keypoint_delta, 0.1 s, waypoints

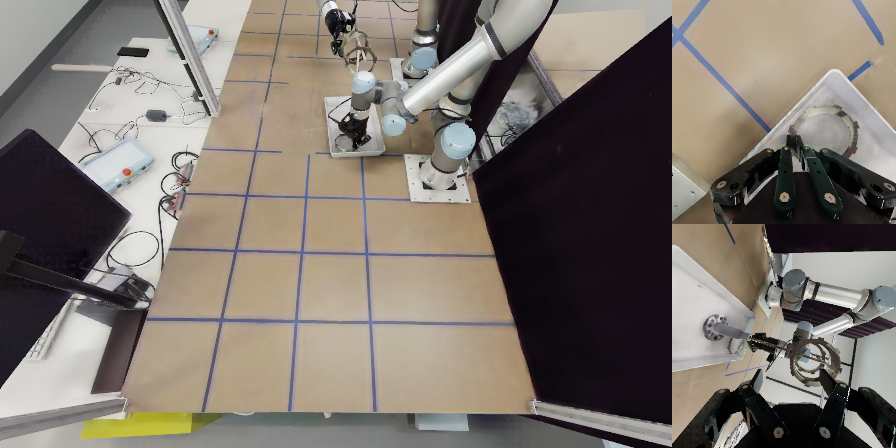R 62 620 1150, 33 18 -93, 30 -95 -7, 87. L 115 874 858, 1 100 1, -76 0 65, 12. Camera 914, 3 88 47, 100 -3 0

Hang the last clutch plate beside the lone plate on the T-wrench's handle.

R500501500500498500499498500 L493499492531498505511498519
